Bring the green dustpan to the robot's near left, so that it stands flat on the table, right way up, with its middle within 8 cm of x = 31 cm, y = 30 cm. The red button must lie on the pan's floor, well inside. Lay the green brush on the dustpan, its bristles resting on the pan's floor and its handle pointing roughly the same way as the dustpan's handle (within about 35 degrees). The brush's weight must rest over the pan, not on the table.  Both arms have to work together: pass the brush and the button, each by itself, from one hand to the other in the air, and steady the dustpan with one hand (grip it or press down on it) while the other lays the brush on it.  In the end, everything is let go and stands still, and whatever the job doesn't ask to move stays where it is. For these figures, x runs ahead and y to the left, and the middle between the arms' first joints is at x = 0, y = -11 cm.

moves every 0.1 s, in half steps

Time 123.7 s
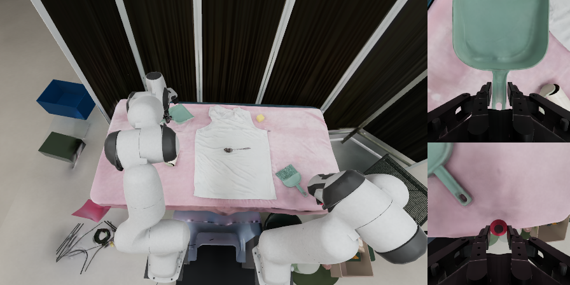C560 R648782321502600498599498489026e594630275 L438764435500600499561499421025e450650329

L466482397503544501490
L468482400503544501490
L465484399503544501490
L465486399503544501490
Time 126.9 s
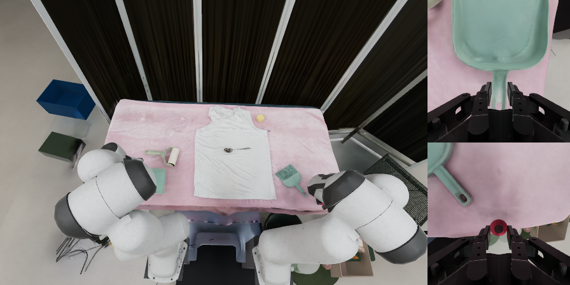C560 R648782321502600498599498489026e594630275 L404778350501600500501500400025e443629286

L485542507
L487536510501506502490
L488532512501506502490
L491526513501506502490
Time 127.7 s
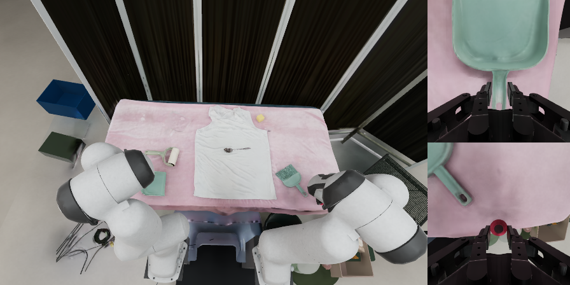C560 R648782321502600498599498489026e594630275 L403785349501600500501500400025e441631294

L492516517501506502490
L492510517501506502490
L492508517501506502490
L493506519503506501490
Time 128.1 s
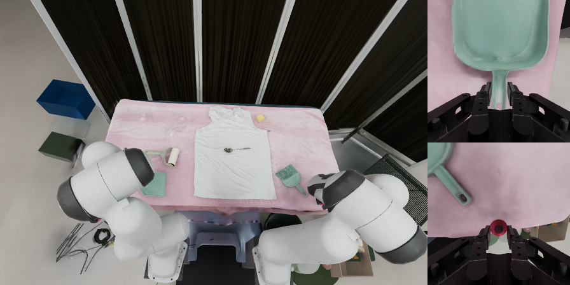C560 R648782321502600498599498489026e594630275 L403786349500600500501500400025e440632295

L492506517502506499490
L493506514
L493506510
L494504505
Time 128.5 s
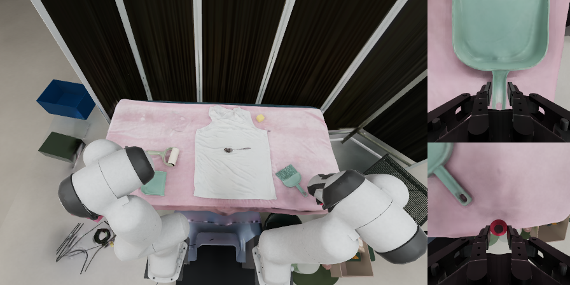C560 R648782321502600498599498489026e594630275 L403787351501600500499500400025e440632297

L494502501
L497500497
hold
hold
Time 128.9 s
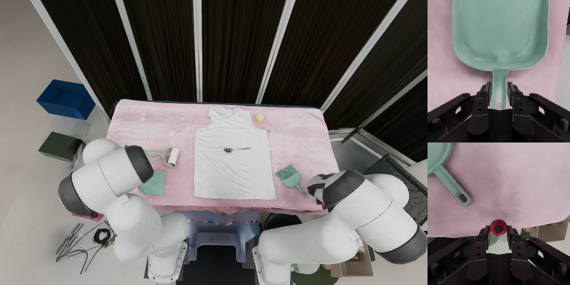C560 R648782321502600498599498489026e594630275 L402787351501600500499500400025e439633297

L504498498
L504498498
L504498498
L504498498
L504498498
L504498498
L502498499500500500520
L502498499500500500520
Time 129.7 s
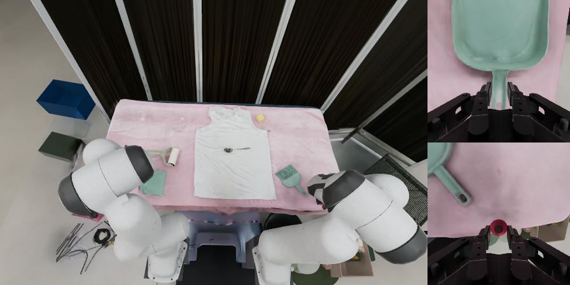C560 R648782321502600498599498489026e594630275 L402787351501600500499500400029e439633297

L502498499500500500520
L502498499500500500512
hold
hold
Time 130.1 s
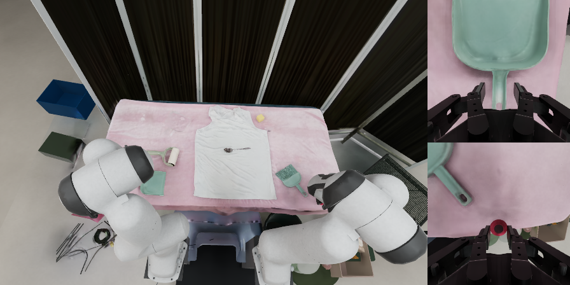C560 R648782321502600498599498489026e594630275 L402787351501600500499500400045e440632297

hold
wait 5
R486474522501500511490 L502470499
R473448541501500522490 L502440499
R458440563501500530490 L510418502498498490500
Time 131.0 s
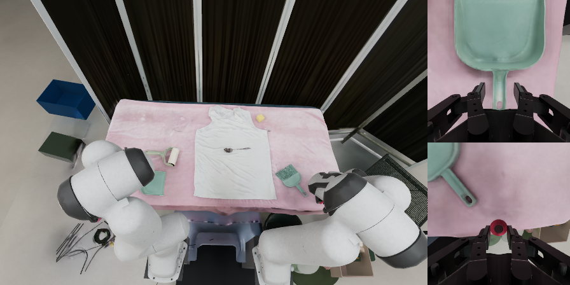C560 R646779324498600498599502490026e594630273 L403784351501600500497500400045e441631293

R452438579502502532490 L517404503498496481500
R445446587502502534490 L521402508498496472500
R453464565499498527490 L516426510501496478500
R452472564498498525490 L528438518502498475500
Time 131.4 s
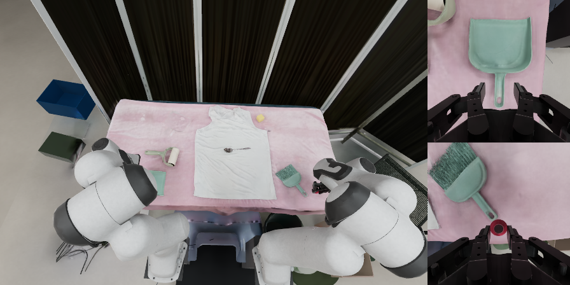C560 R639772335484599501598516488026e594629269 L406771352512599499500499400045e445628281

R448476565497498528490 L540448521500500471500
R444476574496498530490 L554448526498500466500
R459482560496496524490 L538460525499500474500
R458486561495496522490 L541462527499500474500
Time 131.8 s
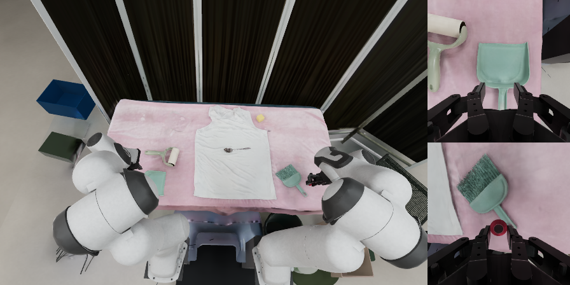C560 R631768343472596503595528488026e593630272 L414764354526597498500498400045e446628277

R452486564494496525490 L548464529499500470500
R443484572495496528490 L559462533498500466500
R456488562495494522490 L542470529499500474500
R452488564497494521490 L543472531499500474500
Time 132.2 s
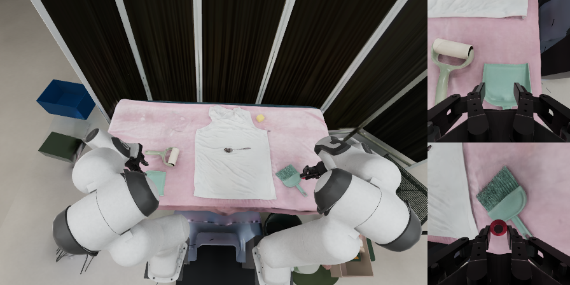C560 R624766351461592502591539488026e591630280 L423758357539592498501497400045e446628276

R444488565496494524490 L550474532499500470500
R432486573497496528490 L560472536499500465500
R447490562497496523490 L543482531499500474500
R442490561497494523490 L544486535496500473500
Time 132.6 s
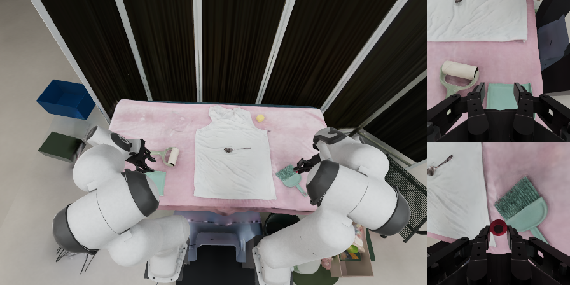C560 R615763359451587502586549488026e588631287 L433754360552585498501497400045e446628277

R436488562498494525490 L550488537497500470500
R423486568500496529490 L558488541496500467500
R438490557499496522490 L542494534497500475500
R435490554500494524490 L543496536496500473500
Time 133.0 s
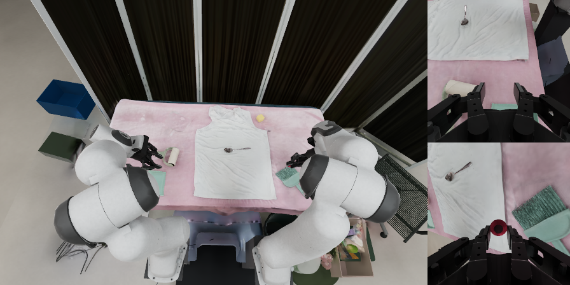C560 R606761366442581502581558488026e586633293 L442751364564577497501496400045e446628281

R425488552501494526490 L551494539497500470500
R414484557501496530490 L559492543498500466500
R431488547502496523490 L543496537497500475500
R428488544502496523490 L545500537497500475500
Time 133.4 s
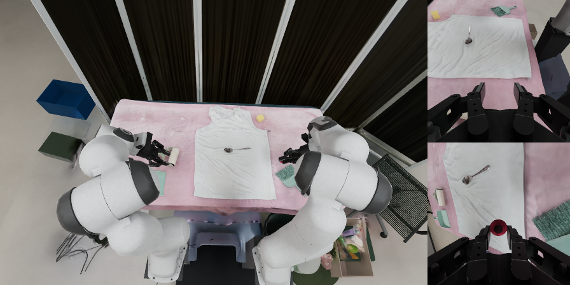C560 R596760371433574502574567488026e584634297 L452748367574567497501495400045e445629286

R420486541501496526490 L553498539497500470500
R405482543503496531490 L564496543498500466500
R424486537503496525490 L548502538497500475500
R420488532503496525490 L549504539497500475500
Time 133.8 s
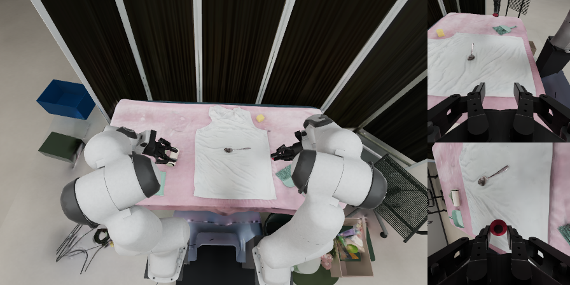C560 R585757375425566502566574488026e583635299 L461746370583555498501494400045e445630291

R415486530502496528490 L556502540496500473500
R401482530503496531490 L566500543497500469500
R421486525503496525490 L550506537497500475500
R419486519503496525490 L552508538497502475500
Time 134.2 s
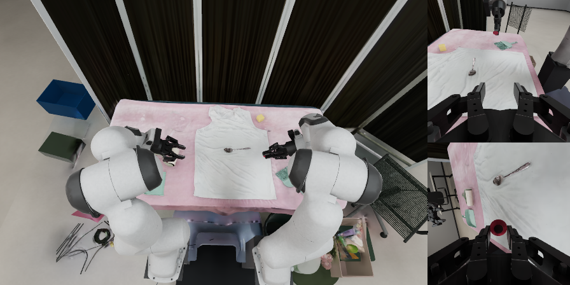C560 R574755377418558502557581488026e581636301 L471744374590543497501493400045e445632297

R412484518504496529490 L556508540497500470500
R399482515505498531490 L566504543498500466500
R417488511505498526490 L551510539499500474500
R413488507504498527490 L554512537499500474500
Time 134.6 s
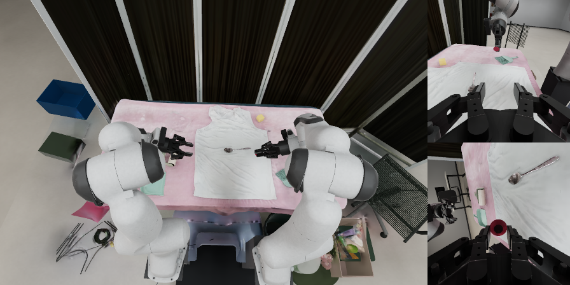C560 R562753378412548502547587488026e580636303 L481743377595530497500492400045e445634304

R408484505504498529490 L559510539498500472500
R395480506504498533490 L569508541498500468500
R415486506505498526490 L553512535499500474500
R412486505505498526490e488512521 L555514534498500472500
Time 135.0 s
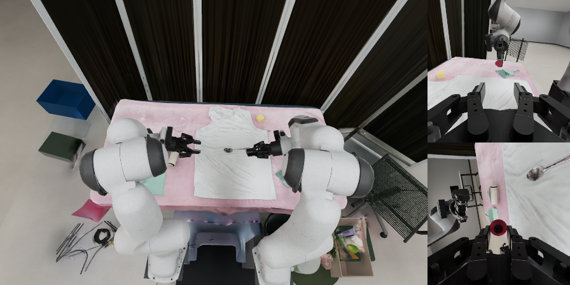C560 R551751378407538502537592488026e578637304 L491741380599516498499491400045e446637310

R408484507504498529490 L559514533497500470500
R398478507504498533490 L570512534498498466500
R419482506504500527490 L555516530499500474500
R419482511506500528490 L533518524500500485500
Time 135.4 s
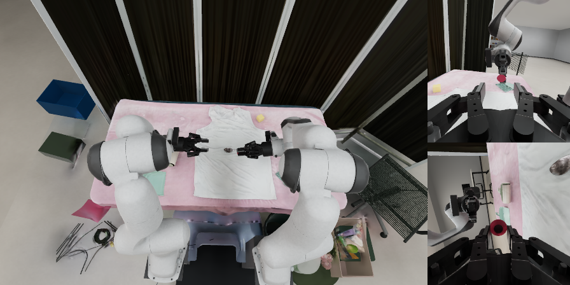C560 R538749378404527502527596489026e577638306 L500741382600503498498490401045e447640317

R416478514505500531490 L512518521500500491500
R409476517506500532490 L498512519
R421484514505500526490 L495510518
R430486519504500524490 L494510516
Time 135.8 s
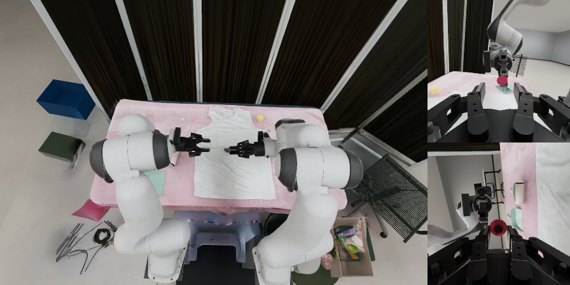C560 R528746378401516502516598489026e575639308 L501741383600501498498490401045e447642319

R437486522504500523490 L494512516
R444484526505500522490 L495512513
R448486526506500519490 L495510509
R453488526506498517490 L496508506
